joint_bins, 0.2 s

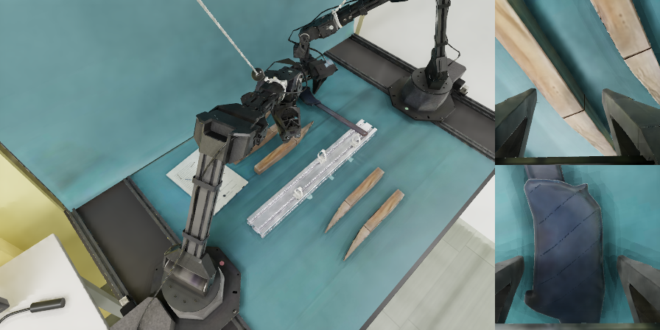R joints -51 24 13 12 62 -131, 274 -195 17, -23 4 -97, 27 96 -2, 65. L joints 22 32 -12 0 72 -130, 177 18 62, -1 3 -100, 88 -47 -2, 46. Camera -211 496 792, 42 -37 -83, -66 -75 0

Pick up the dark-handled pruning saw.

128 128 128 128 128 128 254 130 129 126 129 129 159 182
